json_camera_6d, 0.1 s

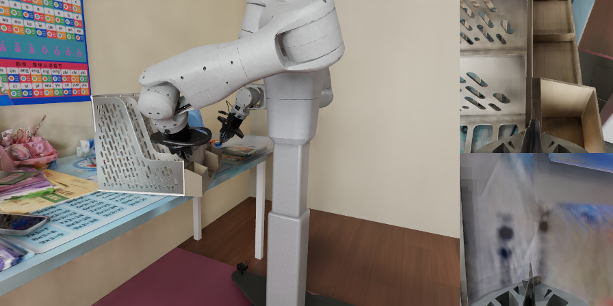R -43 -44 1442, -47 76 45, -73 -62 29, 0. L -118 16 859, 10 56 82, 99 3 -15, 4. Camera 306, 0 -97 -22
{"right": {"position": [-0.043, -0.044, 1.442], "rotation": [-0.503, 0.190, -0.843, -0.728, -0.620, 0.295], "gripper": 0.000}, "left": {"position": [-0.118, 0.016, 0.859], "rotation": [0.110, -0.826, 0.553, 0.989, 0.034, -0.146], "gripper": 0.004}}

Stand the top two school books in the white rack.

{"right": {"position": [-0.041, -0.029, 1.445], "rotation": [-0.502, 0.193, -0.843, -0.731, -0.616, 0.294], "gripper": 0.000}, "left": {"position": [-0.118, 0.016, 0.859], "rotation": [0.110, -0.826, 0.553, 0.989, 0.033, -0.147], "gripper": 0.000}}
